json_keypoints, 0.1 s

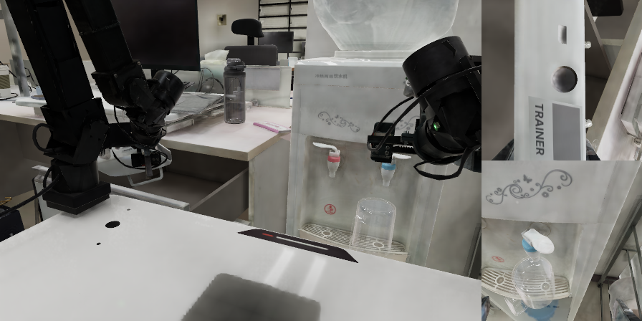R 249 -164 72, 87 9 -48, 11 -99 1, 87. L 243 383 8, 54 57 -62, 48 39 78, 41. Camera -304 -110 230, 86 40 -33, 42 -91 0
{"right": {"points": [144.3, -175.0, 129.2, 243.4, -110.8, 71.4, 254.7, -217.6, 72.1]}, "left": {"points": [178.1, 314.7, 82.2, 257.3, 395.4, 31.9, 228.0, 371.4, -15.8]}}

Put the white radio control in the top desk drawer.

{"right": {"points": [144.3, -175.0, 129.3, 243.3, -110.8, 71.4, 254.7, -217.6, 72.0]}, "left": {"points": [188.3, 313.1, 55.0, 261.6, 384.9, -8.2, 252.8, 376.9, -24.3]}}
